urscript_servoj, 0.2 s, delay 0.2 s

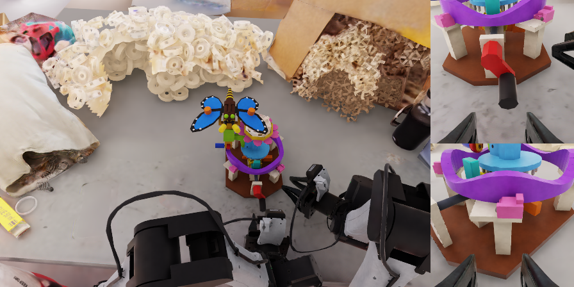R joints -14 115 33 49 -66 -30, 373 -164 49, 55 80 -22, 82 -57 0, 35. L joints -73 121 58 3 -71 -57, 264 -90 42, 95 12 -29, 11 -99 -4, 39. Camera -66 -12 752, 62 8 -78, 13 -99 0
servoj([-0.2461, 2.0050, 0.5808, 0.8527, -1.1495, -0.5254]) # right
rq_move(163) # right
servoj([-1.2764, 2.1104, 1.0039, 0.0501, -1.2323, -0.9898]) # left
rq_move(153) # left

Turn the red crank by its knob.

servoj([-0.2445, 2.0193, 0.5876, 0.8613, -1.1467, -0.5277]) # right
rq_move(160) # right
servoj([-1.2775, 2.1093, 1.0094, 0.0485, -1.2293, -0.9966]) # left
rq_move(150) # left
